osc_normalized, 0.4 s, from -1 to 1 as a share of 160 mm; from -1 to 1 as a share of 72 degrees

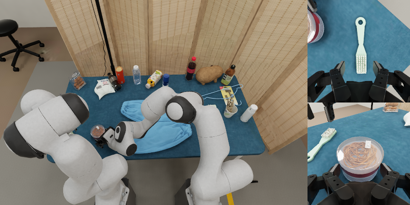R 325 364 32, 49 69 -53, 82 -58 1, 82. L 316 547 85, -1 0 -100, -64 77 1, 58. Camera -154 27 1102, 57 0 -82, 1 -100 1

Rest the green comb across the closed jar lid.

[0.000, 0.000, 0.000, 0.000, 0.000, 0.000, -0.01, -0.002, 0.016, -0.005, 0.001, 0.000, 0.003, -0.36]
